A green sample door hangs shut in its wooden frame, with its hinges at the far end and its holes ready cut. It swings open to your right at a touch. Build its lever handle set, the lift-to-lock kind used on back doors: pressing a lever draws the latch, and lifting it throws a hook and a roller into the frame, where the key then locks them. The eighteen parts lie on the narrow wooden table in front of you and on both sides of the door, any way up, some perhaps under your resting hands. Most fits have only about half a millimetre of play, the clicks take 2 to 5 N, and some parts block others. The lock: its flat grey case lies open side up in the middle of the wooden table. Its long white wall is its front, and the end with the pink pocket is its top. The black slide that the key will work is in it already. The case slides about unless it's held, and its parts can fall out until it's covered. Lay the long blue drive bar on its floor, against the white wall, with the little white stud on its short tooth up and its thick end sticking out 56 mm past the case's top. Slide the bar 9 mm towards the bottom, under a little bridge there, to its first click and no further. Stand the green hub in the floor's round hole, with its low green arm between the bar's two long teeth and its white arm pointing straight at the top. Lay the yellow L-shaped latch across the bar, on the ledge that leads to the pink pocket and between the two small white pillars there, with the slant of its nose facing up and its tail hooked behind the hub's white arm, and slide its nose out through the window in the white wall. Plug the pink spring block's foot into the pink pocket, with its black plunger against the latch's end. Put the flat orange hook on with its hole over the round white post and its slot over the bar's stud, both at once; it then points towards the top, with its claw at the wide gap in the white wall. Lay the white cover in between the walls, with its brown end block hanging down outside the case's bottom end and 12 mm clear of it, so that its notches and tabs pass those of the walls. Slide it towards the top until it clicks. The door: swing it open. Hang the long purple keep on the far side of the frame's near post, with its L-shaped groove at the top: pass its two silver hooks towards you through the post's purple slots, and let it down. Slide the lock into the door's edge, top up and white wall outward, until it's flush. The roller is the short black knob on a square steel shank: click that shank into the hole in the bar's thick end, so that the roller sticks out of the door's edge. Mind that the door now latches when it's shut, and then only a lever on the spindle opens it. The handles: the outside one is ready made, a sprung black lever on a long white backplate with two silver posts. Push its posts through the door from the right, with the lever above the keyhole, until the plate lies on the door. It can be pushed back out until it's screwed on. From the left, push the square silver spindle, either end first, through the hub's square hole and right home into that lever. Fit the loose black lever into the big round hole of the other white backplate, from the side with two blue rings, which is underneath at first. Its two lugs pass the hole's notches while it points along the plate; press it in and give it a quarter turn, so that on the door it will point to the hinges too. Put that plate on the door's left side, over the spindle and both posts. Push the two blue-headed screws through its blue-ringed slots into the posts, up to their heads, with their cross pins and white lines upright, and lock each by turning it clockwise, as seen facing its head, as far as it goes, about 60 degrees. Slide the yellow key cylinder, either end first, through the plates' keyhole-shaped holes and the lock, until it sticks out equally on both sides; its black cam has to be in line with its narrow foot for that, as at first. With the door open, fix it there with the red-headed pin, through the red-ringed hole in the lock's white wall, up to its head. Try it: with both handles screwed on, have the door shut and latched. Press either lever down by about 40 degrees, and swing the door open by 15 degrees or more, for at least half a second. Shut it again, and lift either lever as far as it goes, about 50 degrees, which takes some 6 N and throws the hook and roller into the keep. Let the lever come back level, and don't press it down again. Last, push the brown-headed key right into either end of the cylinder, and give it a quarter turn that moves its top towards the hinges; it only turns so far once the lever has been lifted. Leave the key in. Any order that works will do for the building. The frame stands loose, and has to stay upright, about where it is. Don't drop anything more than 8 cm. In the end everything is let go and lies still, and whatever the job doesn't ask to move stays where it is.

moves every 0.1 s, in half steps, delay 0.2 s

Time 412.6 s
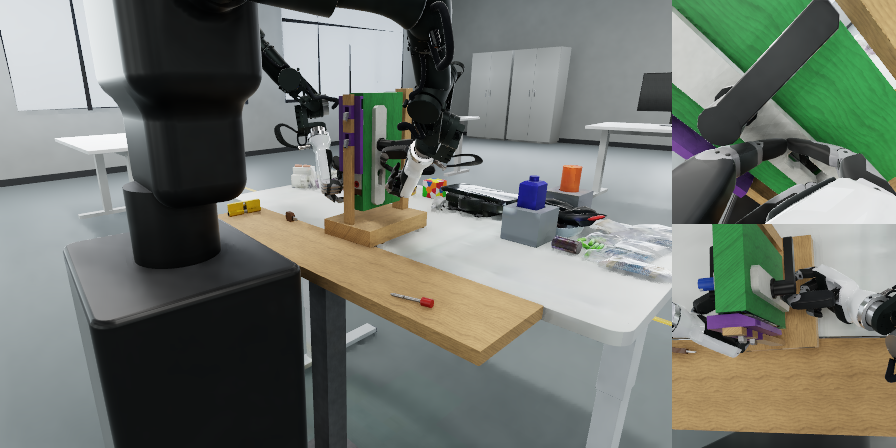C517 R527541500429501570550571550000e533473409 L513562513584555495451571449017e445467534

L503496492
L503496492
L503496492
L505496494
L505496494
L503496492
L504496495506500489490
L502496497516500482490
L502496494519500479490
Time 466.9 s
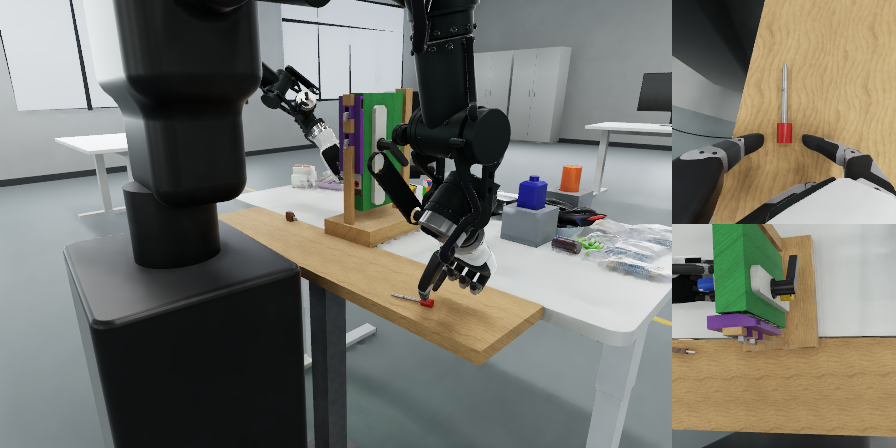C517 R539579408465590527559499581031e527474360 L522544524571499430522595522035e433475541

L492512501
L490512500
L487514497
L484518495
L482520494502500507500
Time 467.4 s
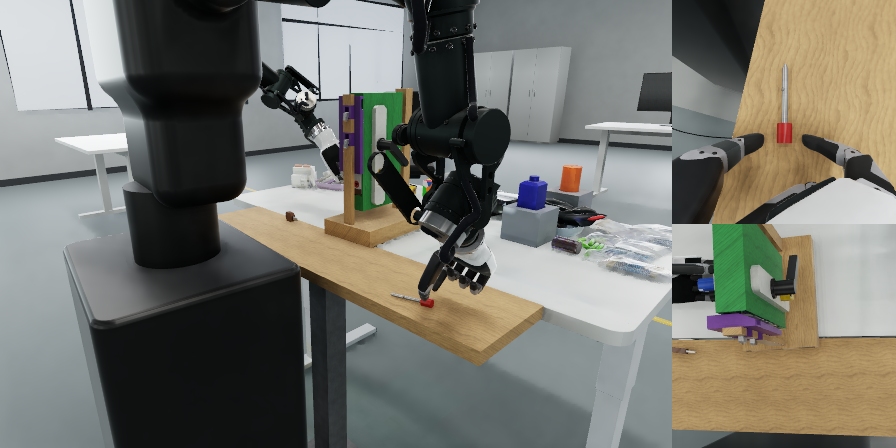C517 R539579408465590527559499581031e527474360 L522545524571499430522595522035e433475541

L481524492501500508500
L483520489502498507500
L486518486501496506500e502486501
L486514489e504490501
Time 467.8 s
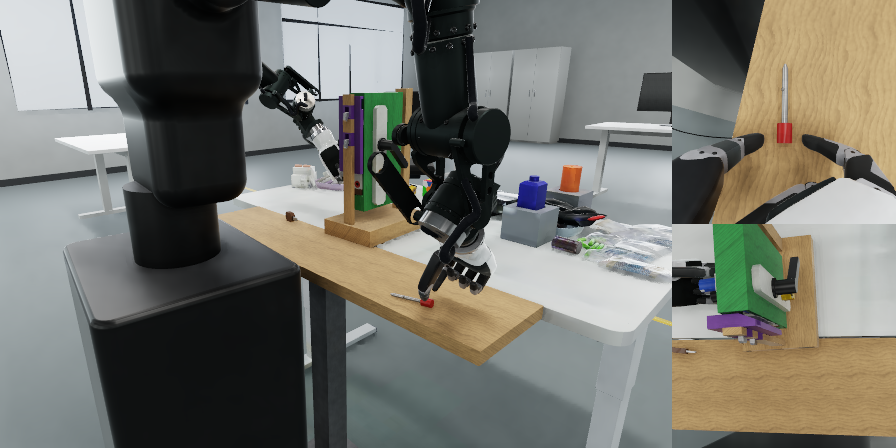C517 R539579408465590527559499581031e527474360 L521545523573500431521595522035e432474541

L487514494
L490512497
L490512497
L490512497
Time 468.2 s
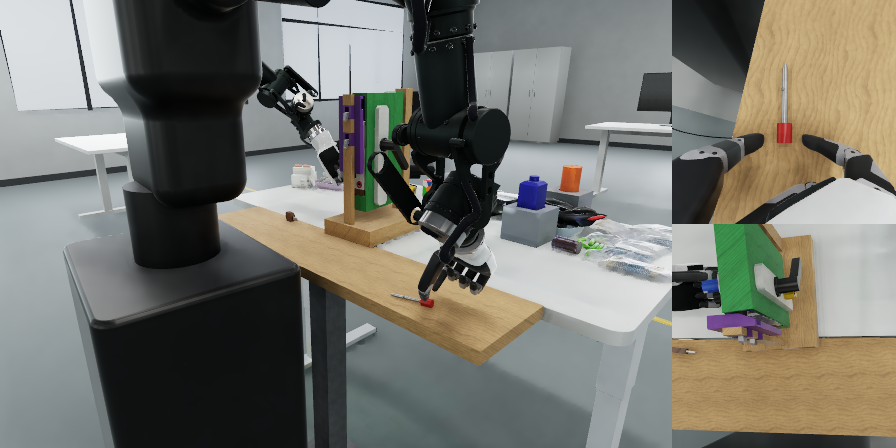C517 R539579408465590527559499581031e527474360 L520546522574501433520595523035e433473542

L490512497
L490512497
L490512497
L493510489502496504500
L495506481503490502500
L498504470502486501500
L503502467500484500500
L507502465500484500500
L510500467502482501500
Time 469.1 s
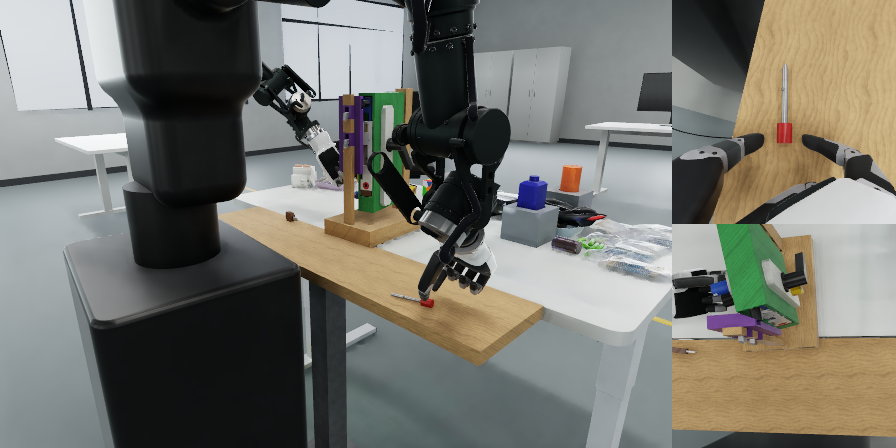C517 R539579408465590527559499581031e527474360 L521546519580502440517595526035e432471542

L515498468502482501500
L518496468500482500500
L518494474501484498500
L516496480501486498500
